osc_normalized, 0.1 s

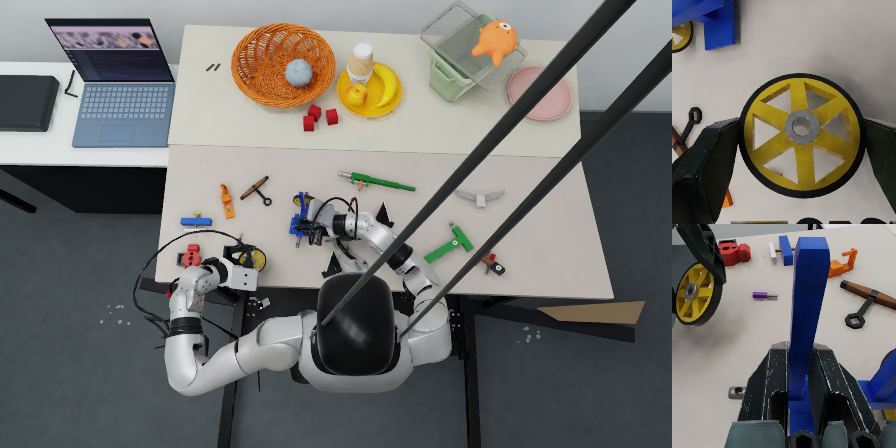R 275 129 80, 11 92 -38, 99 -14 -4, 10. L 188 239 54, 42 -50 -76, -84 12 -53, 68. Camera -37 39 1046, 31 0 -95, 1 -100 1

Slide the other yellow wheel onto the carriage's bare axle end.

[0.002, 0.003, -0.015, 0.007, 0.001, 0.009, 1.00, 0.010, -0.053, -0.001, 0.115, -0.098, -0.135, 0.33]
